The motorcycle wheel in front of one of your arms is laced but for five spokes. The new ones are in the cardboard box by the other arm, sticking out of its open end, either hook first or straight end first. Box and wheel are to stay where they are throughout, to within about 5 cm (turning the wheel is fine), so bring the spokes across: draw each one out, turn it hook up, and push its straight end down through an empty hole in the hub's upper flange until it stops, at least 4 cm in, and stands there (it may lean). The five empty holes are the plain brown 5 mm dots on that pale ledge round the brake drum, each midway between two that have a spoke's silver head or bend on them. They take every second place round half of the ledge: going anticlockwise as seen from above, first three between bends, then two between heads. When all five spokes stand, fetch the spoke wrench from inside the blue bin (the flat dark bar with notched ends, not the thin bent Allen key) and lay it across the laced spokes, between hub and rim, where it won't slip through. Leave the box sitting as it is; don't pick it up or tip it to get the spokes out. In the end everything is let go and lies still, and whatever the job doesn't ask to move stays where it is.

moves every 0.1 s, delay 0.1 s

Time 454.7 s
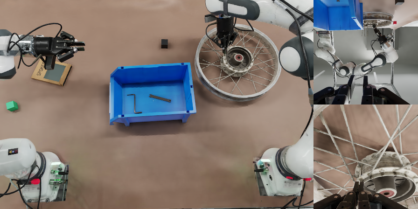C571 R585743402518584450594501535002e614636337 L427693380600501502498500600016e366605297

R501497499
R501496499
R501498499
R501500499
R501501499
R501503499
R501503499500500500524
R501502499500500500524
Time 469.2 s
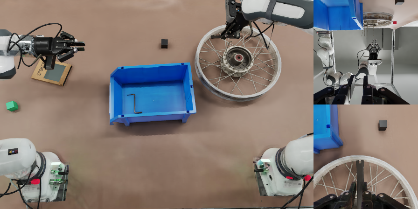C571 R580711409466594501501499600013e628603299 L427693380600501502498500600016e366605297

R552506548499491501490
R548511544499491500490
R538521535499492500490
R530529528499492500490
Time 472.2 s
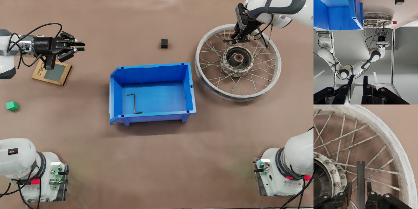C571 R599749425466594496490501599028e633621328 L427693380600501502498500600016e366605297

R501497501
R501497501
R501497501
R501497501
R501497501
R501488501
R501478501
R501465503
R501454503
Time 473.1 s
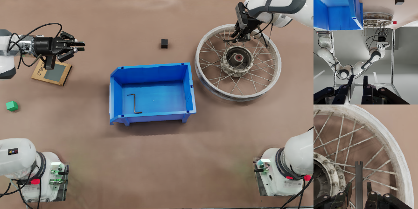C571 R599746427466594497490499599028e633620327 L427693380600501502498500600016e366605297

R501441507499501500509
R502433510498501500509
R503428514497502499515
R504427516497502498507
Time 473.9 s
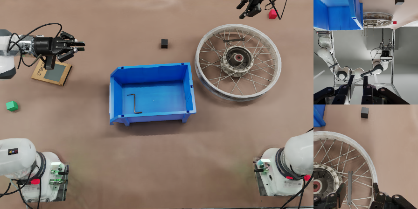C571 R596708437464593498488497599050e633616322 L427693380600501502498500600016e366605297

R508493500497502497500
R508502497497502497500
R508504497497502497500
R508503497497502497500
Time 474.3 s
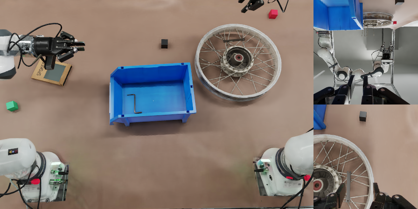C571 R596705438464593498488497599050e633616322 L427693380600501502498500600016e366605297

R507502497497502497500
R507501497497502497500
R507501497497502498500
R507501497497502498500
R507501497497502498500
R507501497497502498500
R507501497497502498500
R506500498498502498500
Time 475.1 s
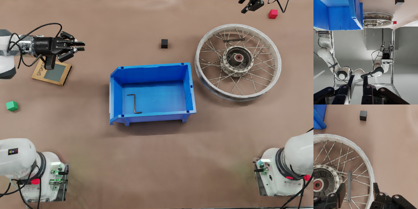C571 R597706438465593497489499599050e633616322 L427693380600501502498500600016e366605297

R504499500
R502499500
hold
hold
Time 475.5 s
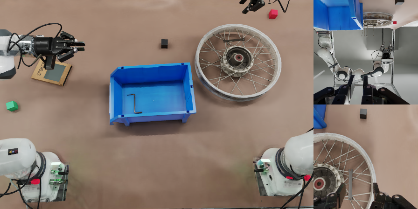C571 R598706438465594497490500600050e633616322 L427693380600501502498500600016e366604297

hold
hold
hold
hold
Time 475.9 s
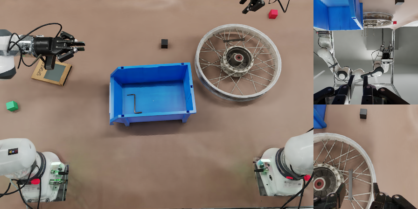C571 R598706438465594497490500600050e633616322 L427693380600501502498500600016e366604297

done
